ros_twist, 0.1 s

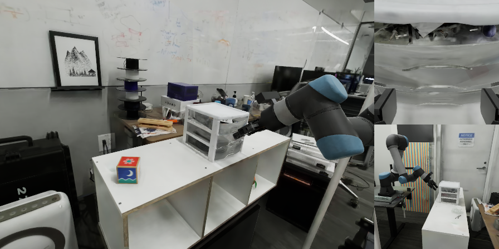R 586 -1 418, 72 -1 -69, -2 -100 0, 67. Camera 250 544 654, 72 -60 -34, -61 -78 8

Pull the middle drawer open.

twist: {linear: {x: 0.003, y: -0.002, z: -0.065}, angular: {x: 0.00, y: 0.00, z: 0.00}}
gripper: {position: 0.067}
